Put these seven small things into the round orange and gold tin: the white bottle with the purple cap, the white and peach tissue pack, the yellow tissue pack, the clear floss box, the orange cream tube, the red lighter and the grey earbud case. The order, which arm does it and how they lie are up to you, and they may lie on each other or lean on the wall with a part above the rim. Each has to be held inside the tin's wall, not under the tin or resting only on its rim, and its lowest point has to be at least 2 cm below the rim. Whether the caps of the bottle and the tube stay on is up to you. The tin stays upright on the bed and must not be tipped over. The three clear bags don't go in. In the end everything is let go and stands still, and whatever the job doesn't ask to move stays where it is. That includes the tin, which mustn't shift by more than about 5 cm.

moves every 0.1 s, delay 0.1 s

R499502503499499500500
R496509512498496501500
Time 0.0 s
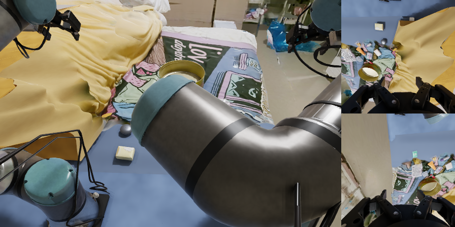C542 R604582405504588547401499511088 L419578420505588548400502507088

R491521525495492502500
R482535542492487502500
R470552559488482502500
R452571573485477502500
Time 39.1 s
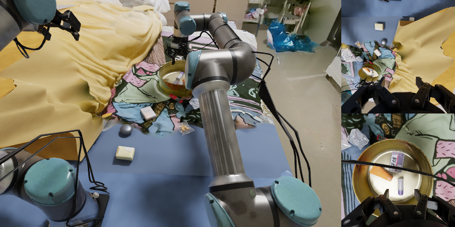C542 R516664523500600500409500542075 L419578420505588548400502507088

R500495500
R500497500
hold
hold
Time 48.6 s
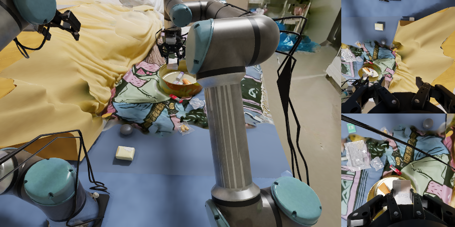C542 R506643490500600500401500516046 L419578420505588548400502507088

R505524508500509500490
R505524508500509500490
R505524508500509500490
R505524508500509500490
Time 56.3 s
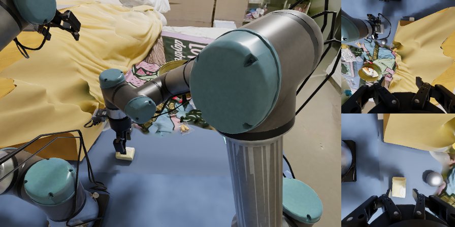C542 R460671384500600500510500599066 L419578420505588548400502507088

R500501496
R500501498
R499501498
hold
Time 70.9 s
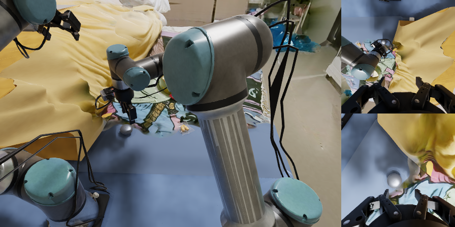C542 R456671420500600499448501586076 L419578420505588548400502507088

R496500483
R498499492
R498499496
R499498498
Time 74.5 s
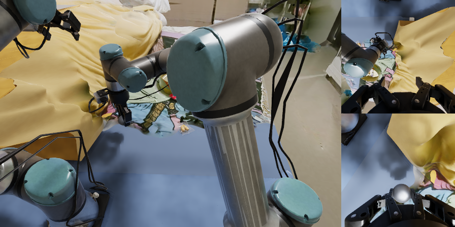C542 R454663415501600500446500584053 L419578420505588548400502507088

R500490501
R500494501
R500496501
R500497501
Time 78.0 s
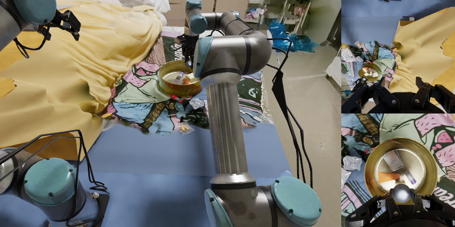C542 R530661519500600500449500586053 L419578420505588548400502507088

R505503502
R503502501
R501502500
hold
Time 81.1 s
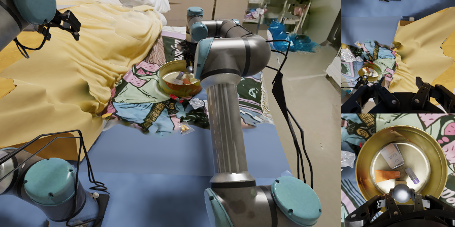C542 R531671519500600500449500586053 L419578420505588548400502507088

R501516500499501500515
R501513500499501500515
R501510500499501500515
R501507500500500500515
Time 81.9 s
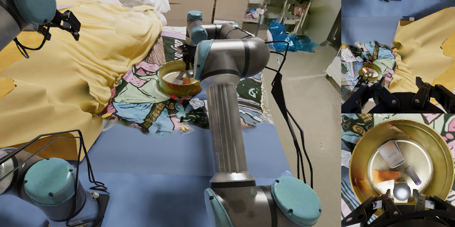C542 R531673519500600500450500586067 L419578420505588548400502507088

R501464500500500500473
R501460500500500500473
R501466500500500500473
R501472500
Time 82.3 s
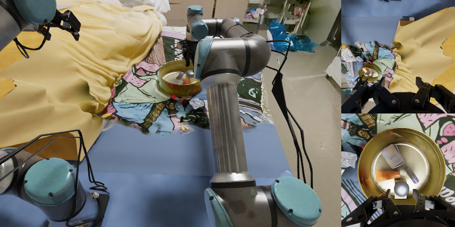C542 R531666519500600500450500586053 L419578420505588548400502507088

R501481500500500500488
R501488500
R501493500
R501496500
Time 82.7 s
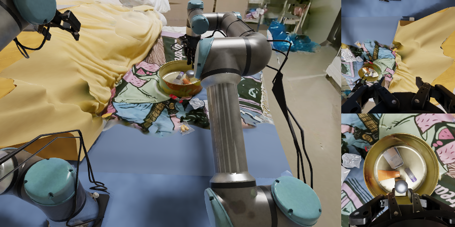C542 R531662519500600500450500586040 L419578420505588548400502507088

R501498500
hold
hold
hold
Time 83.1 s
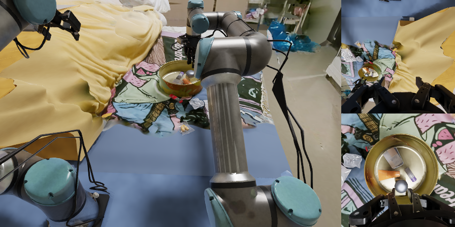C542 R531661519500600500450500586040 L419578420505588548400502507088

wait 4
R498500499501497501500
R497500497501493501500
R494499495502488502500
R492498492503483502500
R490498488504478503500
R487497485504474503500
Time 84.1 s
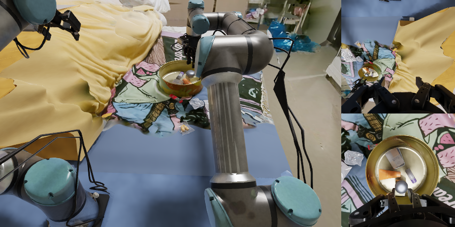C542 R530661518499600502441498581040 L419578420505588548400502507088

R485497481505469503500
R483497477506466503500
R482497474507462503500
R481497470509460502500
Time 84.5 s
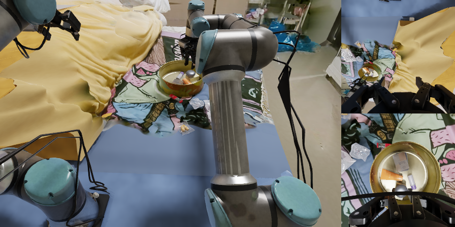C542 R527660513495600506420492559040 L419578420505588548400502507088

R481498466510457502500
R480498462510455501500
R480498458511454501500
R480499455511454500500
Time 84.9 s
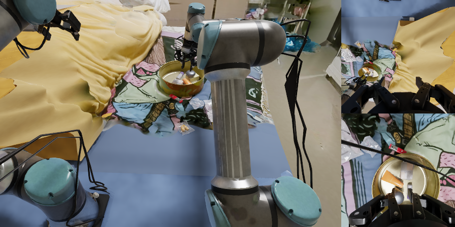C542 R523659505491599511406488531040 L419578420505588548400502507088

R481499452512454500500
R481500450513454499500
R482500448513455499500
R483500447513456498500
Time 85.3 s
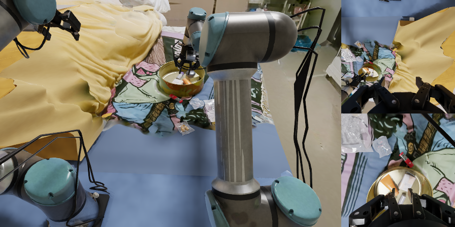C542 R518659493485597517402487487040 L419578420505588548400502507088

R484501447513458498500
R486501449513461498500
R487501451512464497500
R489501455511467497500
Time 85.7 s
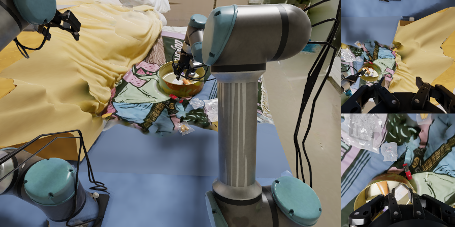C542 R515659482481596521410491458040 L419578420505588548400502507088

R490501459510471497500
R491501465508476498500
R493501471507481498500
R494501479505486499500
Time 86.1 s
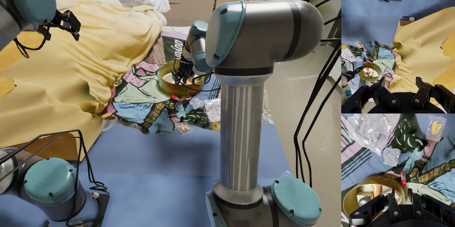C542 R513659472478594524423498436040 L419578420505588548400502507088

R496501486503491499500
R497501492502495500500
R498501495501497500500
R498501497
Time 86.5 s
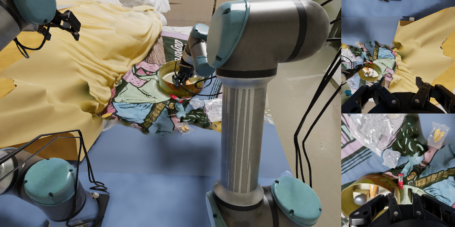C542 R513659470477594525426500432040 L419578420505588548400502507088

R498500498
hold
hold
hold
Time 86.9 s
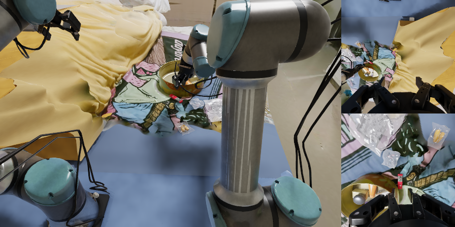C542 R512659469476594525427500432040 L419578420505588548400502507088

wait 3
R500506501
R501512501
R501517501
R501522500
R501525500
R501526500
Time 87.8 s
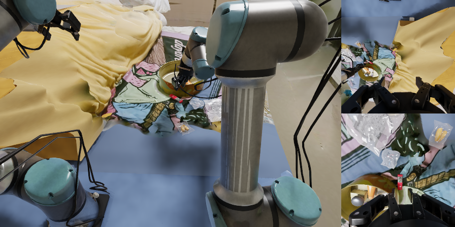C542 R512663469476594525427500432040 L419578420505588548400502507088

R501526500
R501526500
R501526500
R501526500
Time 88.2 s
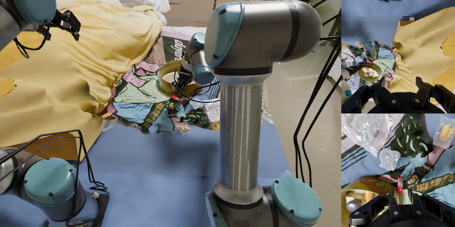C542 R512669469476594525427500432040 L419578420505588548400502507088

R501526500
R501526500
R501526500
R501526500
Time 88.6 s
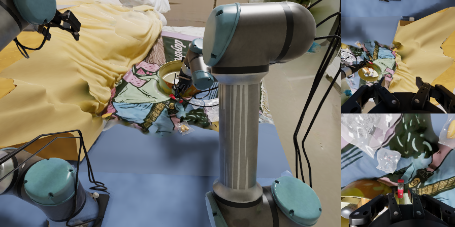C542 R512675469476594525427500432040 L419578420505588548400502507088

R501523500
R501519500
R501514500
R501510500
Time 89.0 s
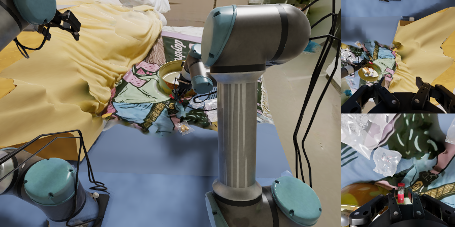C542 R512679469476594525427500432040 L419578420505588548400502507088

R501507500500499500460
R501505499500500500460
R501503499500500500460
R501502500
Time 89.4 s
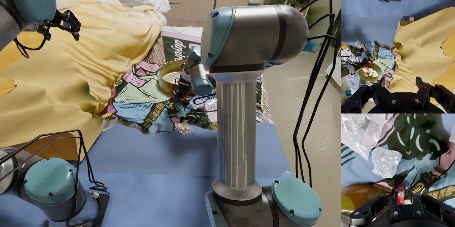C542 R512681469476594525427500431026 L419578420505588548400502507088

R501501500500500500474
R500500500500500500480
R500495500499500500480
R500490500499500500480
R500478499
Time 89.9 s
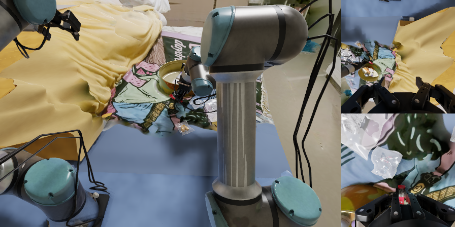C542 R512681469476594525427500431021 L419578420505588548400502507088

R500467500
R500451501
R500441501
R500434501501493500490
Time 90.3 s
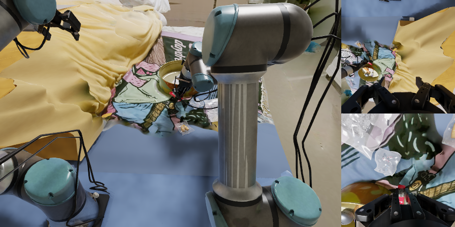C542 R513673469476594524427499431021 L419578420505588548400502507088

R499430502501486500490
R500430510501479500490
R502431517501475500490
R504438530501473500490
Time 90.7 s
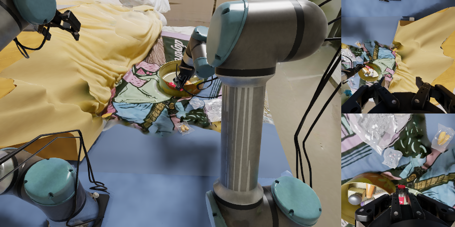C542 R513658470474594521436500423021 L419578420505588548400502507088

R506444540501472500490
R506454543500471500490
R506463542500471500490
R504472533500471500490
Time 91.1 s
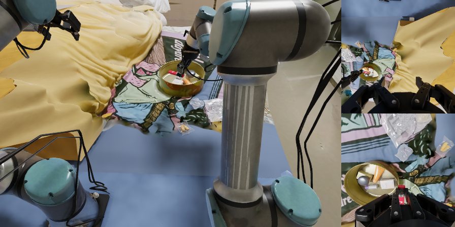C542 R514645481469594514459500409021 L419578420505588548400502507088

R503479525500471500490
R502486516500478500490
R501491509500485500490
R500494505500491500490
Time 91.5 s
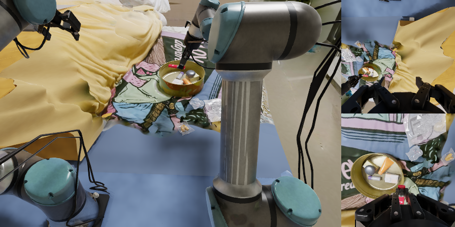C542 R515642485467594507477500403021 L419578420505588548400502507088

R500496502500496500490
R500497501
R500497500
R500497500
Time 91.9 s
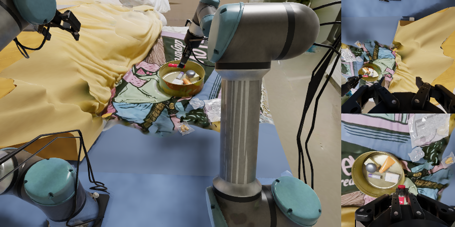C542 R515641486467594506480500402021 L419578420505588548400502507088

hold
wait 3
R500505503
R500510506
R501515508
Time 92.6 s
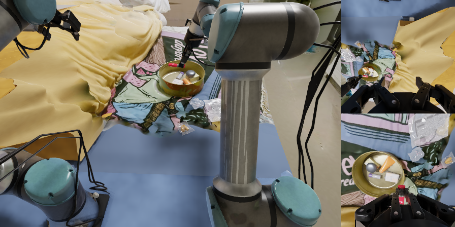C542 R515641486467594507480500402021 L419578420505588548400502507088

R501520510
R502522511500501500490
R502523512
R502524512
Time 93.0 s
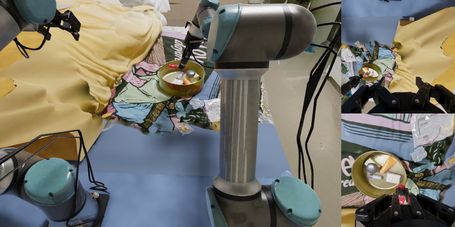C542 R515645488467594507479500402021 L419578420505588548400502507088

R502524512500502500490
R502524512
R502524512
R502524512
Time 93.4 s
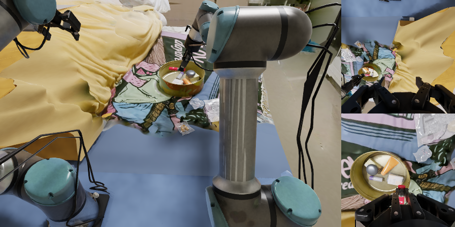C542 R515650491467594508478500402021 L419578420505588548400502507088

R502524512500501500490
R502524512
R502524512500502500490
R502524512
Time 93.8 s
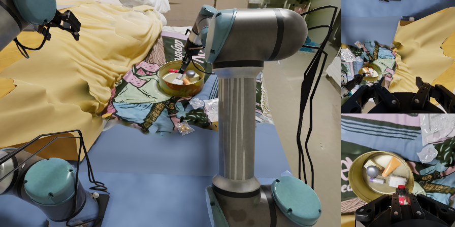C542 R516656494467594508477500403021 L419578420505588548400502507088

R502524512
R502524512
R502524512
R502524512500501500490
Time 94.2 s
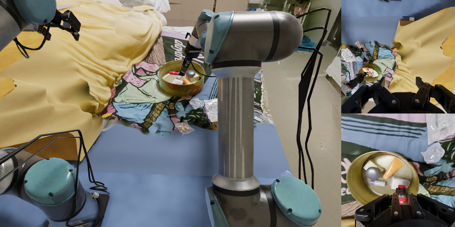C542 R516660497467594508476500403021 L419578420505588548400502507088

R502525512
R502525510500502500490
R502526509
R502523506
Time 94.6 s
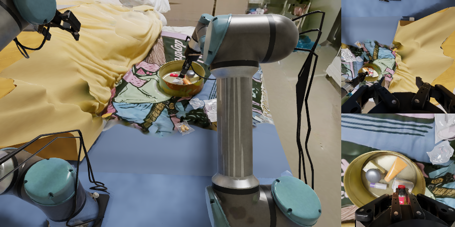C542 R516666499467594509475500403021 L419578420505588548400502507088

R501520504
R501515503500500500515
R501512501499500500515
R501509500499500500515
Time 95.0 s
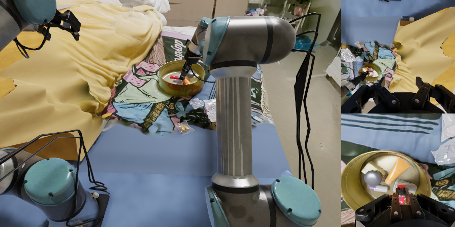C542 R517669501467594509474500403021 L419578420505588548400502507088

R500507500499500500515
R500499500500500500509
R500493500
R500480499500500500540
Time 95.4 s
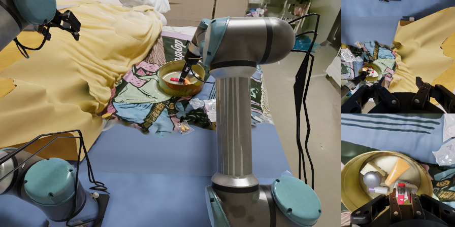C542 R517670501467594509474500403035 L419578420505588548400502507088

R500467499500500500540
R500458500500500500540
R500454500500500500540
R500460500500500500538
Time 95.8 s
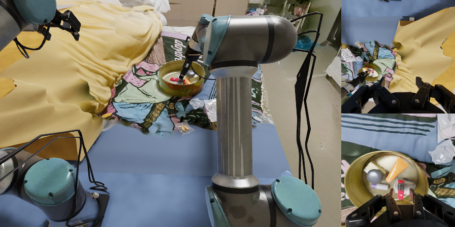C542 R517663501467594509474500403065 L419578420505588548400502507088

R500468500500500500523
R500478500500500500512
R500487500500500500512
R500492500
